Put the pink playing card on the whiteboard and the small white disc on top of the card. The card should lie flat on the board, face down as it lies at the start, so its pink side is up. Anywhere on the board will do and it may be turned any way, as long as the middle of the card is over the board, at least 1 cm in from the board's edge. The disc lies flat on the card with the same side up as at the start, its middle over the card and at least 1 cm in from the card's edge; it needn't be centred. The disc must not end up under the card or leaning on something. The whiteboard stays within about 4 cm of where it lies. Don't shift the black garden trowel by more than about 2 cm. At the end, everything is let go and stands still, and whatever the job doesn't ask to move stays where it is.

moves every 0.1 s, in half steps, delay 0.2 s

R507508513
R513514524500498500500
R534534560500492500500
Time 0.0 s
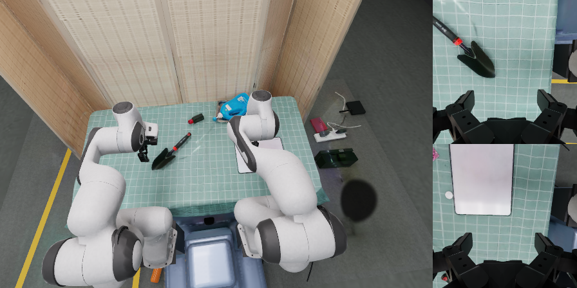C561 R536739384500600498512498401085e548653268 L414740372499600498508498400085e423653256

R552556592498486500500
R573578623496480498500
R585594642494478497500
R589600655492474497500
R591602659492470495500
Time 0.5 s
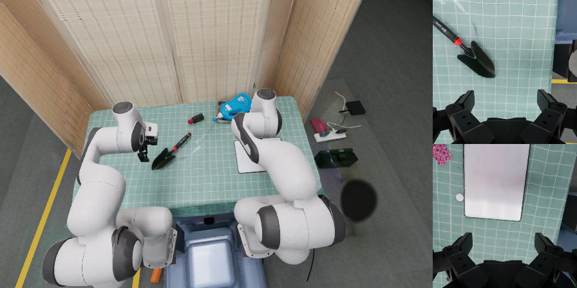C561 R541744394498600502518502402085e548650278 L414740372499600498508498400085e423653256

R591600659492468495494
R589598659495466493494
R587596657496466496493
R583596656496466498500
R581600656498466500500
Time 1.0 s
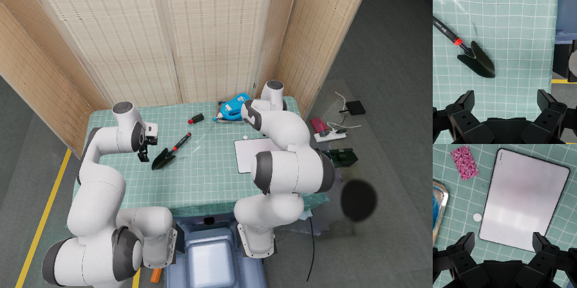C561 R556760420499600501536501407079e548647312 L414740372499600498508498400085e423653256

R579604656498468500500
R573616643498470500500
R564628628498472500500
R547636602498476502500
R531640580500480504500
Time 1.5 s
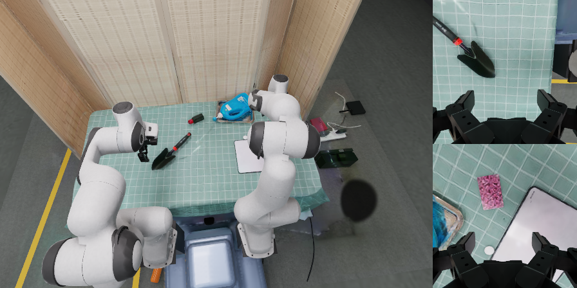C561 R571776444501600500555500416078e549656341 L414740372499600498508498400085e423653256

R518628556500484504500
R509616541502488504500
R503592528502492504500
R500576522502496504500
R498554518
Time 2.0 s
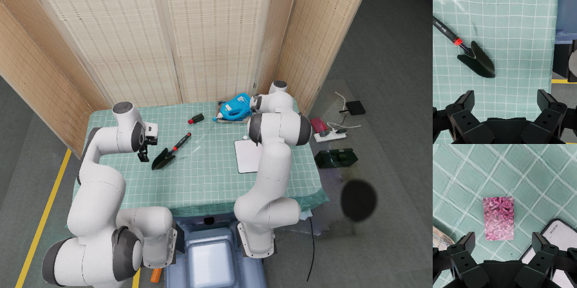C561 R577798455502600499564498423078e551670360 L414740372499600498508498400085e423653256

R498540516
R498528514
R499520512
R499516512
R499514512
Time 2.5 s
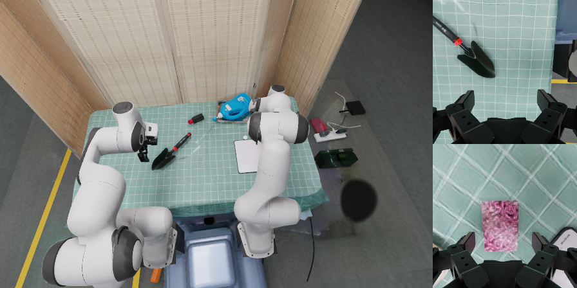C561 R577805456502600498565497424078e552674364 L414740372499600498508498400085e423653256

R499514512
R497516510
R497516510
R499516508
R499514508
R499512508
R499510508
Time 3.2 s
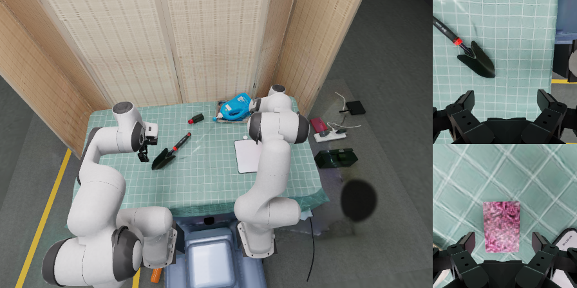C561 R577806456501600499565498424078e552675364 L414740372499600498508498400085e423653256

R499510506
R502508504
R500504502
hold
hold
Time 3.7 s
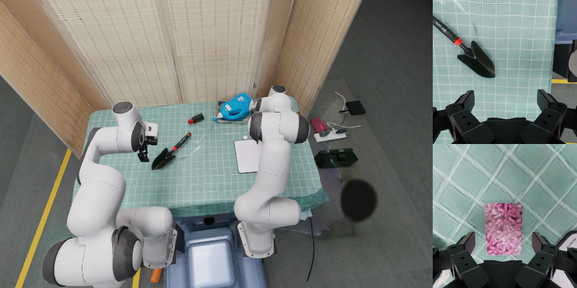C561 R577807457500600499565499424078e553676365 L414740372499600498508498400085e423653256

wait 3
R502506500
R502512500500498500500
R504516500
R502520500
R502522502
R502518502
R502514502
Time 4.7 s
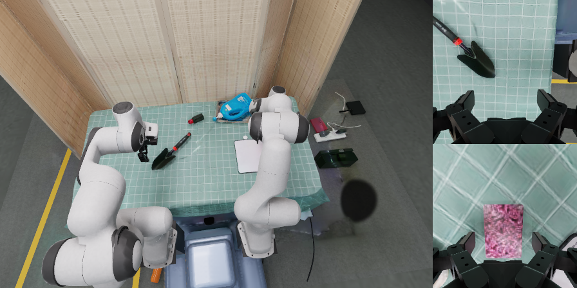C561 R577809457500600499566500425078e553677366 L414740372499600498508498400085e423653256

R502508502
R500502502
hold
hold
hold
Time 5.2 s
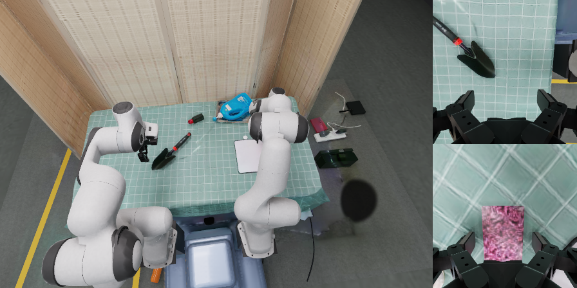C561 R577811457500600499566500425078e553678367 L414740372499600498508498400085e423653256

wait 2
R500500500500498500490
R500500500500498500490
R500500500500500500486
R502500500500500500495
R502500500500500500492
hold
R500500500500500500493
